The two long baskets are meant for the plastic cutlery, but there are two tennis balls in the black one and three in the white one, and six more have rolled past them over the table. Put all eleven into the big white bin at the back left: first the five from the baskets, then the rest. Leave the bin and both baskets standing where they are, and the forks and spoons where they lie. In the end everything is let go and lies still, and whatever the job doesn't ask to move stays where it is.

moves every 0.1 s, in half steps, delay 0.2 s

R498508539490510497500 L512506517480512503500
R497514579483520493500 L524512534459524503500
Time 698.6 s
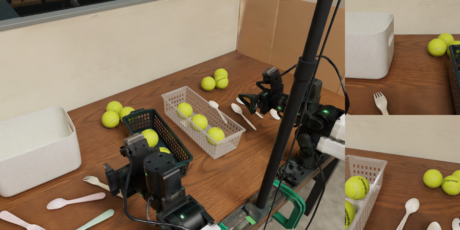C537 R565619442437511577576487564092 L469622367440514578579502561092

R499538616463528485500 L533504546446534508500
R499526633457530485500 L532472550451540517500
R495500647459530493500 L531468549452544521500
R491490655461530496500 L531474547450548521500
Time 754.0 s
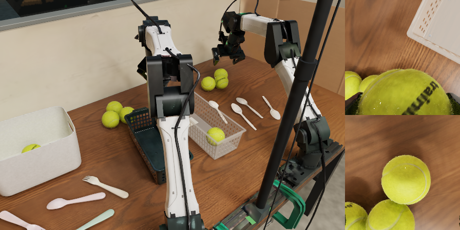C537 R562639531489591539598504520092 L484620452498589545586525455064

L365434438517454475490
L364436436521454476490
L364438436523454475490
L364436436526454478490
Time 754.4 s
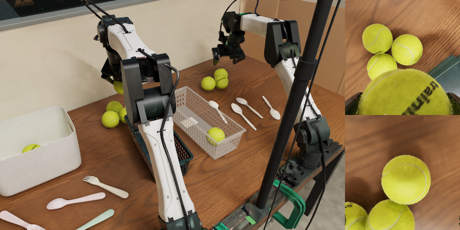C537 R562639531489591539598504520092 L457616441495589545597515480064

L366432440530456483490
L363428445536458488490
L359426451540458493490
L361450452535460492490
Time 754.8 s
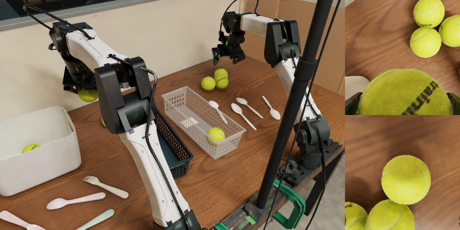C537 R562639531489591539598504520092 L432614429491587549600506508064

L363480452530464490490
L392548467524472483490
L417606480518478479490
L467644490510488473490
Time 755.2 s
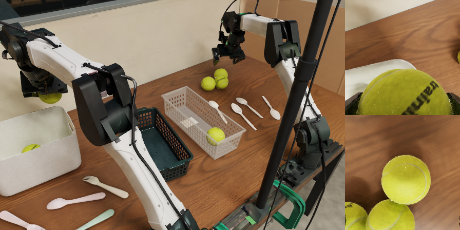C537 R562639531489591539598504520092 L406609418479578559595502531064

L497660499507494472490
L512640504507498477490
L514616504507498483490
L509590501506498487490
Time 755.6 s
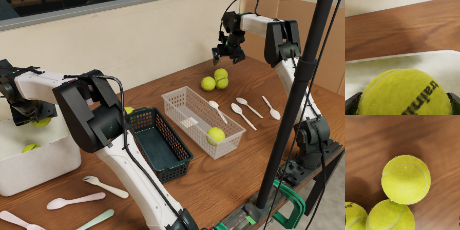C537 R562639531489591539598504520092 L398631416480576561592494538064

L507576502505498490490
L506550500504500492490
L506528500504500492490
L503510501504500494490
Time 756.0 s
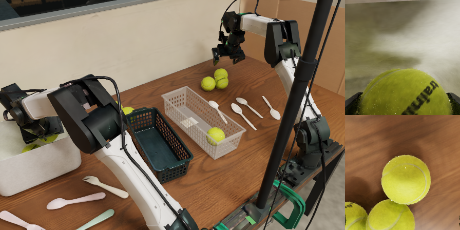C537 R562639531489591539598504520092 L399646416481576562592491539064

L499502504504500494490
L501504504504500494490
L499502504504500494490
hold
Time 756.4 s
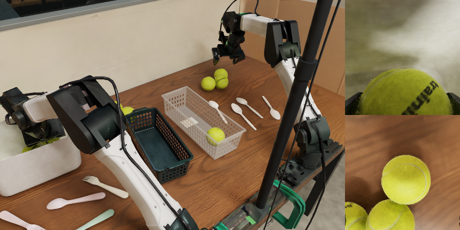C537 R562639531489591539598504520092 L399648416482577562592490539064

hold
L496494501
L494494502
L494494502501498502514
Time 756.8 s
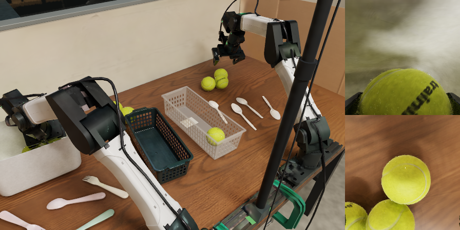C537 R562639531489591539598504520092 L400649416485576563591487538064

L494494502501498502514
L496496501501500502512
hold
hold
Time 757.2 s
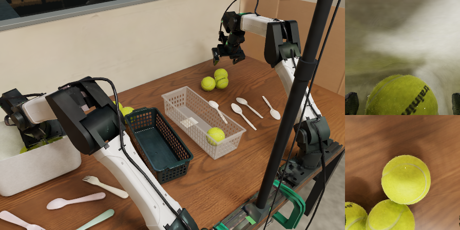C537 R562639531489591539598504520092 L400648416485576564591486538077

hold
L500462494497498503500
L500424487496498506500
L502382476479492520515
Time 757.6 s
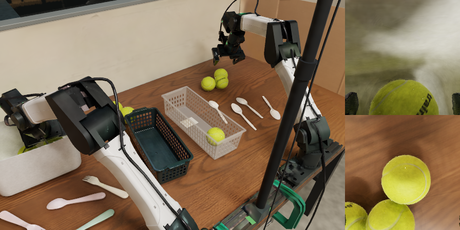C537 R562639531489591539598504520092 L400648416485576563591486539077

L502340468469488538515
L507320453459488554508
L519318449455492562500
L539356423449492555500
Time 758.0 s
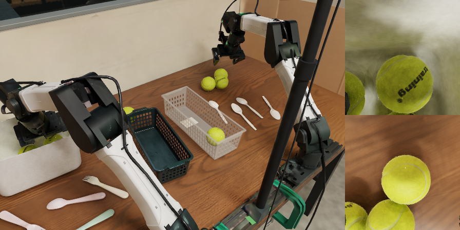C537 R562639531489591539598504520092 L402640410482585550589492545091

L550392399443488551500
L539436415457490536500
L519468443472494522500
L508490468483496512500
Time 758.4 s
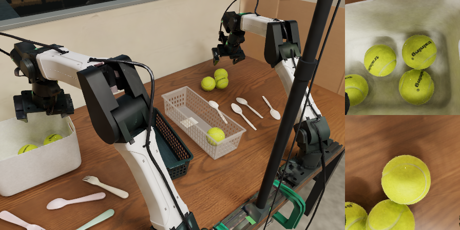C537 R562639531489591539598504520092 L408619401460587530586524546092

L511500477487500506500
L513496483489502506500
L514494487491502505500
L514486491495502504500
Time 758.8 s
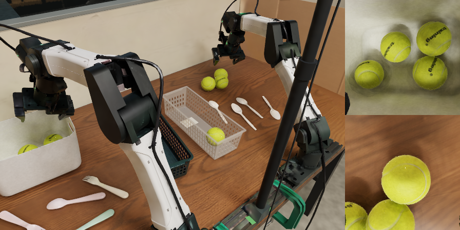C537 R562639531489591539598504520092 L408617397454586522583532546092

L511484494
L506486498
L502496499
L503504501
